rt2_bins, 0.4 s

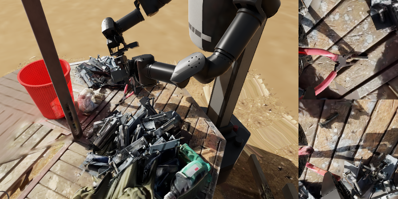R 378 -180 106, -10 65 -75, 48 69 54, 14. L 371 -97 109, 3 -34 -94, 8 -94 34, 12. Camera 621 812 892, -26 -70 -67, -94 35 0

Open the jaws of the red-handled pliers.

0 130 126 129 128 128 128 255 129 129 128 128 128 128 255
